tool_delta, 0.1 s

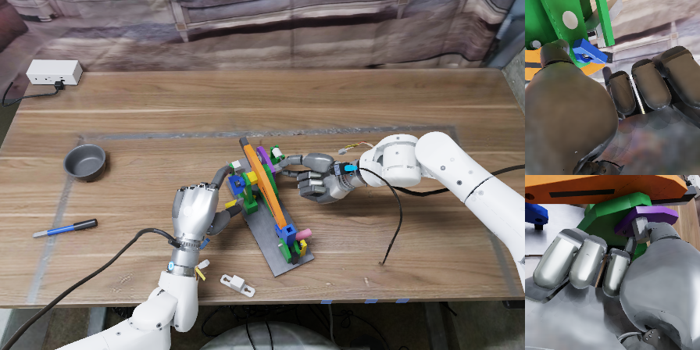R 46 766 552, -98 7 18, -6 -100 4, 15, tips -39 -149 233, -39 -176 234, -14 -141 137, 7 -140 130, 21 -146 122. L -67 763 492, 37 55 75, -32 -68 66, 57, tips -67 137 221, -66 206 221, -25 149 131, -6 151 126, 10 156 118. Camera 877, 0 82 57, 100 0 0

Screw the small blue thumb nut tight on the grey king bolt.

R500500500500500500485t500501500i500501500m500500500r500500500l500500500 L493510473500500500499t500500500i500500500
